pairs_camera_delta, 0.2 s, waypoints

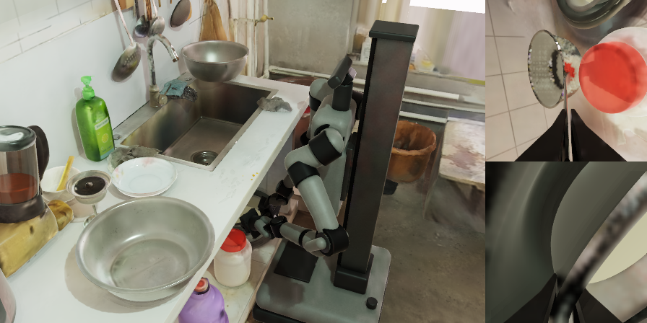R 99 257 2314, -31 58 76, -90 -43 -4, 12. L 0 248 1910, -51 13 85, 47 87 15, 4. Camera 1618, 0 -83 -56

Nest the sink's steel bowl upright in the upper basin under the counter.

R: position x=+0 y=-1 z=+1 rotation rx=+0.1 ry=+0.4 rz=+0.3 grip=+20 | L: position x=+0 y=+0 z=+0 rotation rx=-0.1 ry=-0.1 rz=+0.0 grip=-4
